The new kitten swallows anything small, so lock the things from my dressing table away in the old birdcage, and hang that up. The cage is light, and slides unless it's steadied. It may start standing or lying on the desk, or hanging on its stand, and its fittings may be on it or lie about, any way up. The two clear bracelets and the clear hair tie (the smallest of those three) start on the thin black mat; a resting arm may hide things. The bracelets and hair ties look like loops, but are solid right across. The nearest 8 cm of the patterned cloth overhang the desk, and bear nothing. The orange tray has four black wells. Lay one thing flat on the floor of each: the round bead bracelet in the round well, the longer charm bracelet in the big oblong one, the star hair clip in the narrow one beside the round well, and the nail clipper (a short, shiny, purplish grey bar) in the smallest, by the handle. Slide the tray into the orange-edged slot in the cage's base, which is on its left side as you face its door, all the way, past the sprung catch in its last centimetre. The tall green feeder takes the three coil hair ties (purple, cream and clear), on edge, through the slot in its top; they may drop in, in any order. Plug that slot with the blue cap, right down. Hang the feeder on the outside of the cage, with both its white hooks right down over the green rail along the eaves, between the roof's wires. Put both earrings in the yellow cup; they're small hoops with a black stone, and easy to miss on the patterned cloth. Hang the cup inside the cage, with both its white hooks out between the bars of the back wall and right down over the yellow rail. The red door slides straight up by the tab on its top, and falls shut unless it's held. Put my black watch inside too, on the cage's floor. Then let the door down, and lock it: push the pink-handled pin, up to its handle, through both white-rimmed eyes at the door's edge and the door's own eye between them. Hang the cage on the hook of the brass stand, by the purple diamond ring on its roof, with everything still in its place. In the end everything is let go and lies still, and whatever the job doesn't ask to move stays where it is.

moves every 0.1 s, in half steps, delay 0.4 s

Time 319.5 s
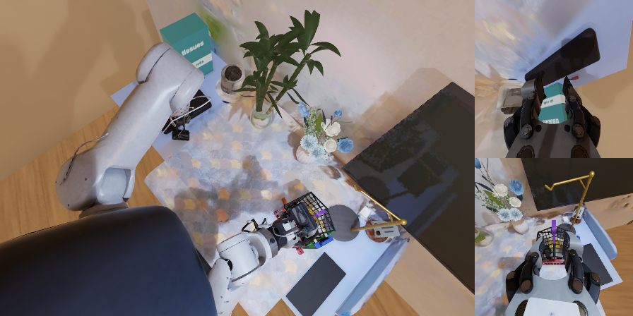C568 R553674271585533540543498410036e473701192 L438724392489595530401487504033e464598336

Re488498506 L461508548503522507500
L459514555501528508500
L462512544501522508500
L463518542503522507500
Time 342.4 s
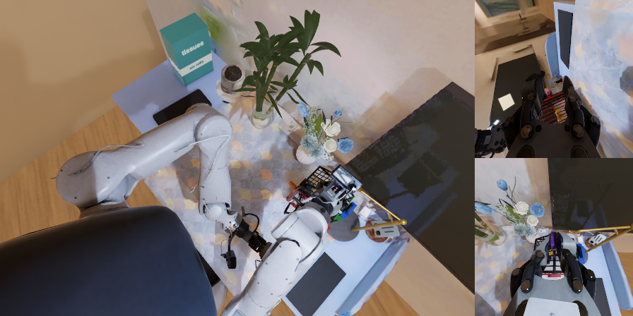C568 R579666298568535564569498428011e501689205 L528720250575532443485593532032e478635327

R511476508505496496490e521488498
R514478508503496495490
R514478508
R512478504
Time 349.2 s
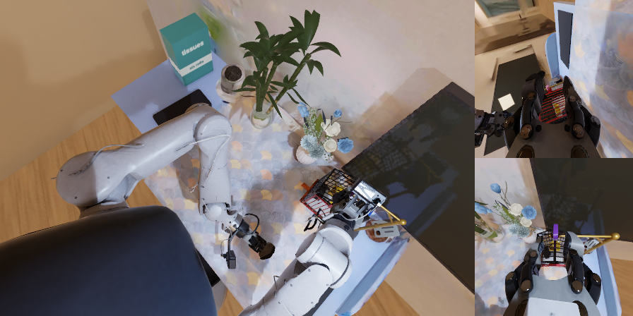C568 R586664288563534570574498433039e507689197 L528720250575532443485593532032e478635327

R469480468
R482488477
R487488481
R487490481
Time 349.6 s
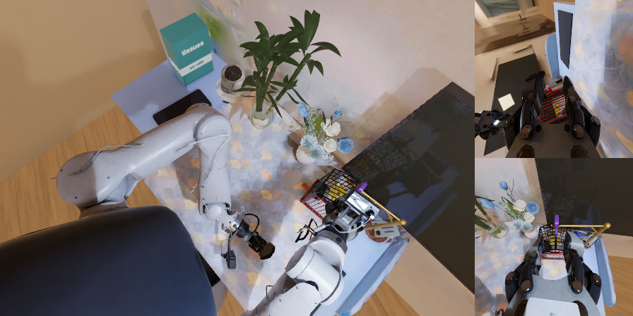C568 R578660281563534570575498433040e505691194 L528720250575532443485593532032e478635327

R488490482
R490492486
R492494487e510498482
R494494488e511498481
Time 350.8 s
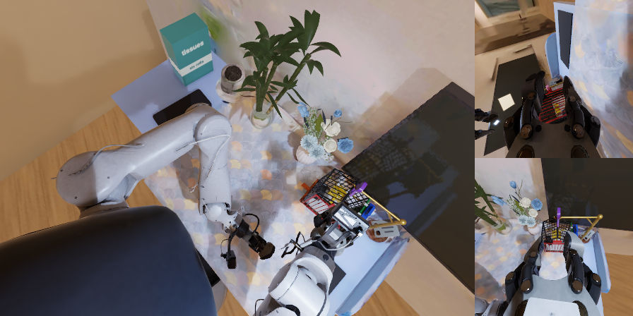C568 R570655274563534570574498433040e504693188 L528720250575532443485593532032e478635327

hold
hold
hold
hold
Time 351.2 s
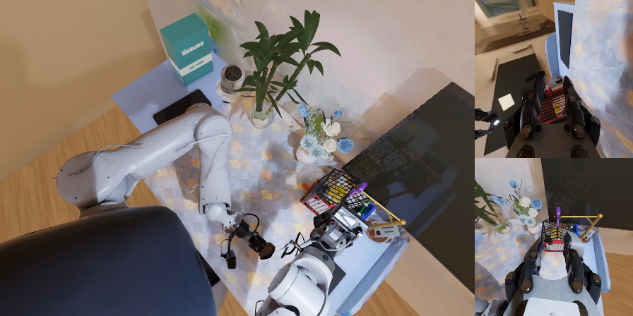C568 R570656274563534570574498433040e505693187 L528720250575532443485593532032e478635327

hold
hold
hold
hold
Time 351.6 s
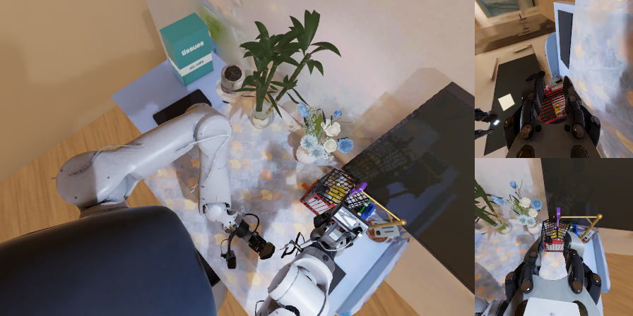C568 R570655274563534570574498433040e505692187 L528720250575532443485593532032e478635327

hold
hold
hold
hold
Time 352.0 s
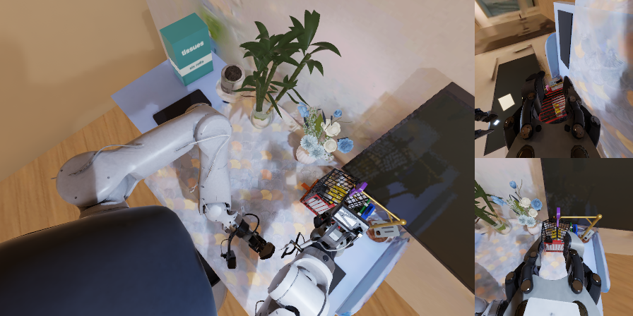C568 R570655273564534570574498433040e505692187 L528720250575532443485593532032e478635327

hold
hold
hold
hold
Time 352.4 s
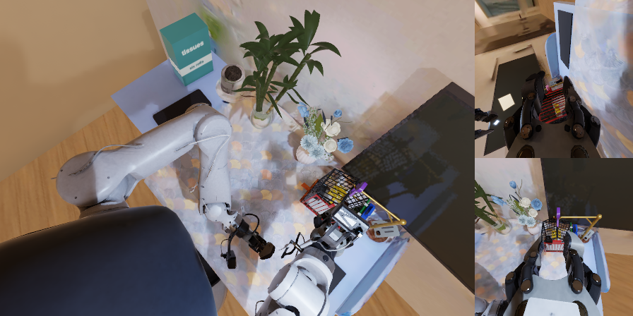C568 R570655273564534569574498433040e505692187 L528720250575532443485593532032e478635327

done
